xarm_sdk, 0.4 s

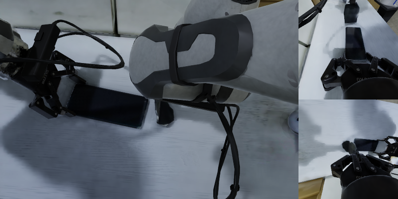R 400 -96 103, 3 23 -97, 11 97 23, 9. L 430 87 8, -16 -69 -70, -97 24 0, 82. Camera 21 -26 838, 44 -6 -90, -3 -100 5
right.set_servo_cartesian([400.0, -96.5, 103.3, 166.5, 0.4, 173.3])
right.set_gripper_position(84)
left.set_servo_cartesian([430.5, 86.5, 8.5, -179.8, -45.2, -103.8])
left.set_gripper_position(791)

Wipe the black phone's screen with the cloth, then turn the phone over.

right.set_servo_cartesian([397.8, -60.6, 76.6, 163.0, -0.2, 167.1])
right.set_gripper_position(0)
left.set_servo_cartesian([430.3, 86.3, 8.3, -179.8, -45.2, -103.7])
left.set_gripper_position(406)
